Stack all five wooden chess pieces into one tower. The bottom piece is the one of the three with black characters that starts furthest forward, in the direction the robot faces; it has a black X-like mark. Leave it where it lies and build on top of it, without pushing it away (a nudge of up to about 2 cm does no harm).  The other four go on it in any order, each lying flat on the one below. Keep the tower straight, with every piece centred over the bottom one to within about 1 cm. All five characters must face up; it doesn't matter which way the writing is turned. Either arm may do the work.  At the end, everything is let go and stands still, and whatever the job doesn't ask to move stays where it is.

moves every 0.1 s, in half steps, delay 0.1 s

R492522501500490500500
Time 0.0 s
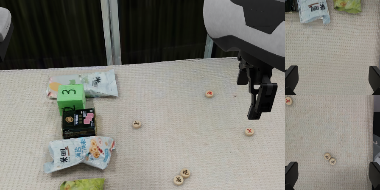C545 R550624370500600500503500400085e556538252 L425622367501600502506502400085e431539247

R484546503500480500500
R477568506500472500500
R477570510500468500500
R477566510500466500500
R475566508500466500500
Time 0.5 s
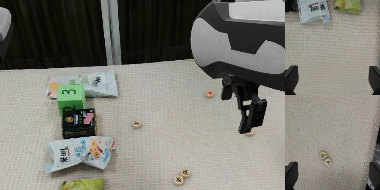C545 R546637370500600500525500403085e557536257 L425622367501600502506502400085e431539247

R473568508500468500500
R475568508500468500500
R475566510500466500500
R475566510500466502500
R473566508500468502500
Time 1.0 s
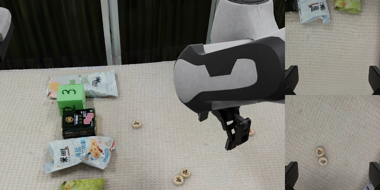C545 R539654372500600500554500416085e557533271 L425622367501600502506502400085e431539247

R473568508500468500500
R473568508502472500500
R475568508500478500500
R477568508500488500500
R477568508
